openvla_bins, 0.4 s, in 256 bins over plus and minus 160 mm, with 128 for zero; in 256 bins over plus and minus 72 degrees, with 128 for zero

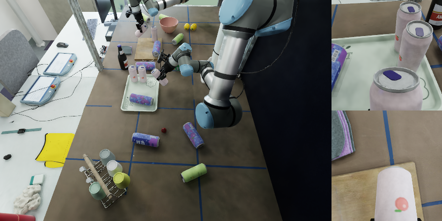R -219 -748 1570, 16 55 82, 20 -83 52, 58. L -52 -252 1250, -57 39 73, 15 -82 56, 58. Camera 1009, -1 -57 -82

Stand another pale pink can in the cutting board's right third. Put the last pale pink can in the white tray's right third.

134 120 133 136 121 72 52 99 99 142 136 102 153 50
